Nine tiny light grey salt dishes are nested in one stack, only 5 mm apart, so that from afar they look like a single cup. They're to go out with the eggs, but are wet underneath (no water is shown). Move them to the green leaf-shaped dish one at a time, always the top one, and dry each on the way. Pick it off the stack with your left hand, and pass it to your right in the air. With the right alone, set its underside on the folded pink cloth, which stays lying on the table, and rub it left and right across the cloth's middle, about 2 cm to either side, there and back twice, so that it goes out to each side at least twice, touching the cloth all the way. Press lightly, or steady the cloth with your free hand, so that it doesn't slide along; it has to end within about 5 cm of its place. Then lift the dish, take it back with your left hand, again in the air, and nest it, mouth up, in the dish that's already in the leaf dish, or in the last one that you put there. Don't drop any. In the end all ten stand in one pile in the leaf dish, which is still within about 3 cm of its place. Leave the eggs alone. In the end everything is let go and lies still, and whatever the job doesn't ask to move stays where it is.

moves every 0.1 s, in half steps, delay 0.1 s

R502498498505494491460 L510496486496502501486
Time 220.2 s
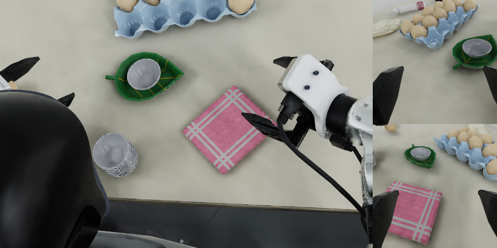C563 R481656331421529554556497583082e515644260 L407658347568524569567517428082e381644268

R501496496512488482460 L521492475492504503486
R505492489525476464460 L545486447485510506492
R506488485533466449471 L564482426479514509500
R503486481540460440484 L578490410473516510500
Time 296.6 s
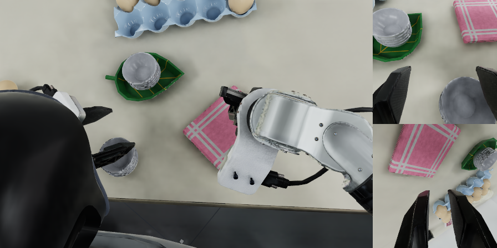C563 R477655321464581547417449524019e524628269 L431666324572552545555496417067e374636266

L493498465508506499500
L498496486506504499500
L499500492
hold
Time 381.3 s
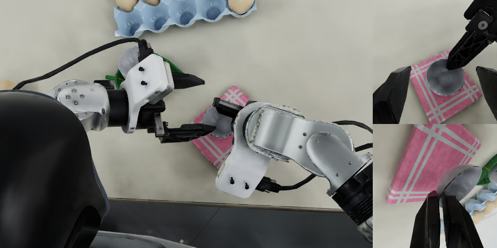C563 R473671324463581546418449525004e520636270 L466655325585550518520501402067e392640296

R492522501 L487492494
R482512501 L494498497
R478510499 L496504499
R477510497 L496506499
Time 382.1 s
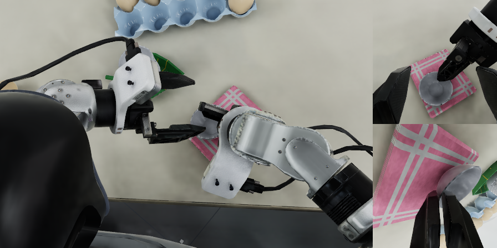C563 R467674326462580547418447524004e517639271 L464653324585550517519500402067e390639295

R559508486
R577508485
R573508486
R559508488
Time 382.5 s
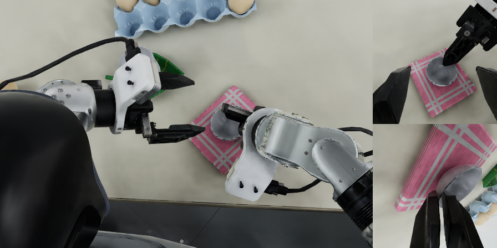C563 R476674324462579548418447523004e521635268 L464653324585550517520500402067e390639295

R521508493
R492508497
R473508498
R469508496
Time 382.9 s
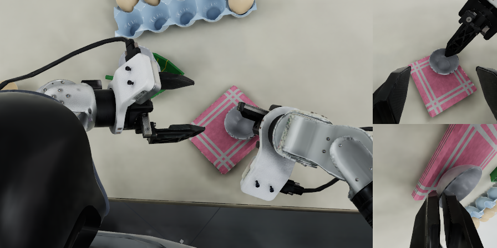C563 R479674325463580548418448524004e522634266 L464653324585550517520499402067e390639295

R467508497
R465510497
R467510497
R467510495
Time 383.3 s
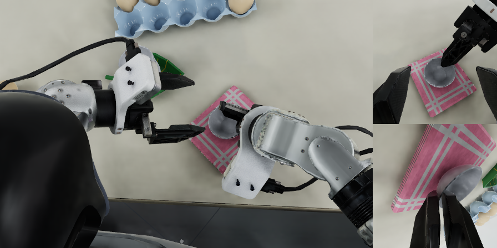C563 R473674325463580548418448524004e519637269 L464653324585550517520499402067e390639295

R467508495
R467508495
R497510492
R525510488
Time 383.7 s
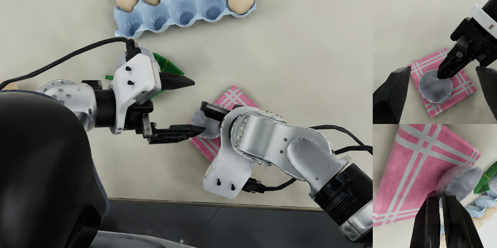C563 R468674326463580547418448524004e517639271 L464653324585550517520499402067e390639295

R557508488
R575508485
R571508486
R559508488
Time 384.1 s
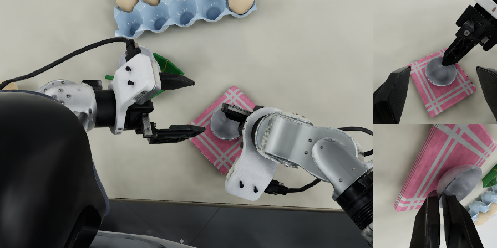C563 R475674325462579548418447523004e521636268 L464653324585550517520499402067e390639295

R523508493
R494508497
R473508498
R467508497
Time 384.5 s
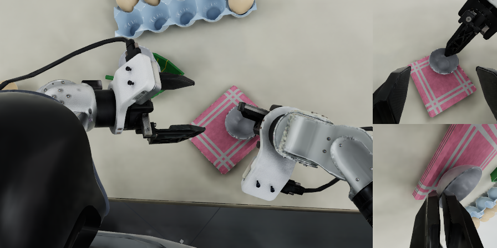C563 R480674325463580548418448524004e523633266 L464653324585550517520499402067e390639295

R475494493
R483480494
R485450496 L508506501500500500505
R484426502 L517514504500500500505
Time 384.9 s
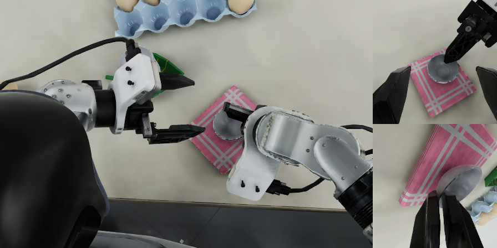C563 R476672324464581546417450524004e521635269 L464653324585550516520499402068e390639295

R486434502 L532526510
R490456499 L543532516
R496480499 L536528515
R500490500 L524522513
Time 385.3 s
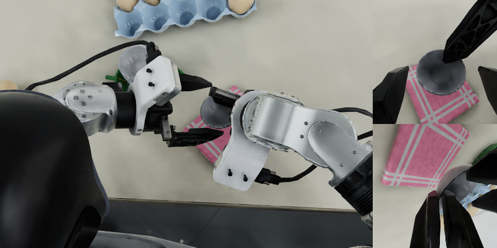C563 R474663325464581546417450524004e521633272 L469657324586549515519497402072e394641296

R502496502 L509510509
R502496502 L505502505
L503496504
L503496506
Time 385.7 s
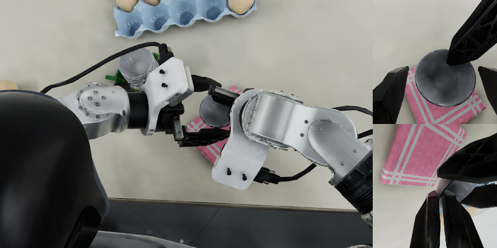C563 R474662325464581546417449524004e522632272 L472660325585550516519497402072e396642296

L503496504
L501494504
L500494502
L500496502
